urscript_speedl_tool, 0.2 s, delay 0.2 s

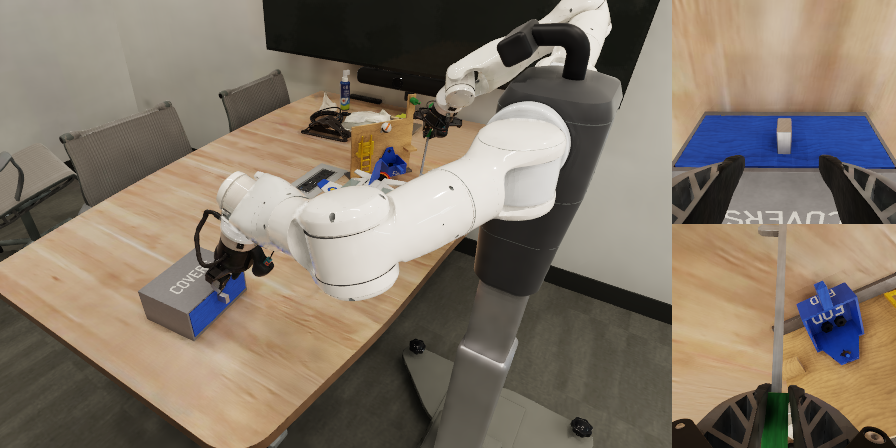R 298 547 1321, -14 82 56, -98 -18 2, 14. L -234 632 711, -34 93 18, -47 0 -88, 50. Camera 744, 0 56 83, 100 0 0

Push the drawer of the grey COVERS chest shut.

speedl(in_tool([-0.052, 0.002, 0.060, -0.24, -0.44, -0.52]), a=5) # right
rq_move(255) # right
speedl(in_tool([0.000, 0.000, 0.000, 0.00, 0.00, 0.00]), a=5) # left
rq_move(103) # left
